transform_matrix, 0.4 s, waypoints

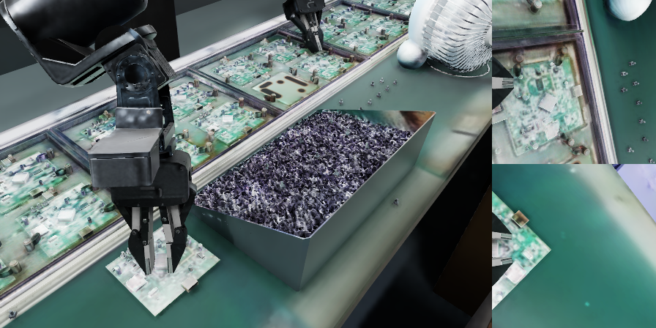R 509 -511 24, 29 -29 -91, -71 -70 0, 19. L 292 126 13, 56 -16 -81, -26 -96 1, 0. Camera 771 -659 404, -51 57 -64, 74 67 1
right matrix: 0.639 -0.713 0.287 0.509 -0.654 -0.701 -0.286 -0.511 0.405 -0.005 -0.914 0.024; gripper: 0.019
left matrix: 0.784 -0.262 0.563 0.292 -0.209 -0.965 -0.158 0.126 0.584 0.006 -0.811 0.013; gripper: 0.000

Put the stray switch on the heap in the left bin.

right matrix: 0.640 -0.713 0.286 0.506 -0.653 -0.701 -0.286 -0.511 0.405 -0.004 -0.914 0.022; gripper: 0.033
left matrix: 0.792 -0.262 0.552 0.289 -0.213 -0.965 -0.151 0.128 0.572 0.002 -0.820 0.009
